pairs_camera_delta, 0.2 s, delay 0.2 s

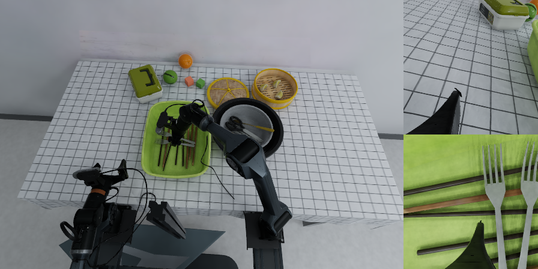R -120 10 963, -33 40 86, 23 -85 48, 64. L -347 114 831, -2 -65 76, 98 -16 -11, 100. Camera 908, 1 -47 -88

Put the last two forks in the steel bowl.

R: position x=-5 y=+13 z=+29 rotation rx=+0.1 ry=+0.1 rz=+0.2 grip=+1
